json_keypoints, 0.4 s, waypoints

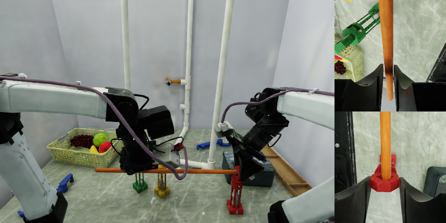R 147 -218 154, -1 56 -83, 100 2 1, 37. L 134 108 163, 41 -6 -91, -91 -2 -41, 12. Camera -321 -11 520, 94 3 -35, 3 -100 0
{"right": {"points": [148.1, -284.9, 253.2, 118.4, -218.5, 153.5, 175.9, -217.1, 153.9]}, "left": {"points": [84.8, 115.4, 272.5, 119.7, 107.5, 156.8, 148.8, 108.3, 170.0]}}

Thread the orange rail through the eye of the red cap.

{"right": {"points": [148.8, -270.8, 253.3, 138.5, -203.7, 153.8, 158.5, -203.4, 154.0]}, "left": {"points": [84.6, 115.1, 272.5, 124.9, 107.5, 159.3, 143.2, 108.0, 167.5]}}
